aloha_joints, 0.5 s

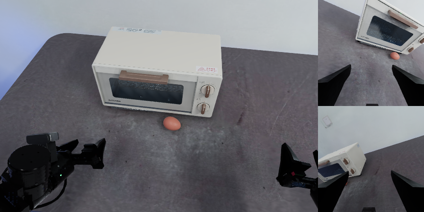R joints 2 1 9 -14 -8 20, 229 -270 180, 98 18 -13, 12 -92 -37, 88. L joints -28 20 7 -9 -10 -30, 231 214 112, 88 -25 -40, -9 -92 38, 88. Camera -39 1 611, 64 8 -77, 12 -99 0
[-0.493, 0.355, 0.119, -0.154, -0.175, -0.524, 1.00, 0.034, 0.014, 0.161, -0.242, -0.144, 0.348, 1.00]

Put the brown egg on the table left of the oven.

[-0.890, 1.297, 0.482, 0.150, -0.610, -0.665, 0.94, 0.034, 0.014, 0.161, -0.242, -0.144, 0.348, 1.00]
